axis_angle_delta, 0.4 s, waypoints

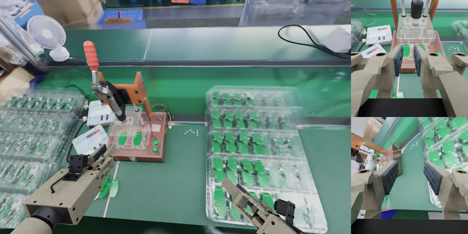R 430 -152 157, 70 44 -56, -11 -71 -70, 39. L 501 168 174, 81 -1 -59, -1 -100 0, 17. Camera 362 -42 561, 54 8 -84, 6 -100 -5

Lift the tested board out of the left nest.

right position: 3.2 7.6 1.0; rotation: 0.68 -0.64 -0.37 14.4; gripper: 3.9
left position: 3.1 1.0 -6.4; rotation: 0.19 -0.96 0.20 1.5; gripper: 1.7
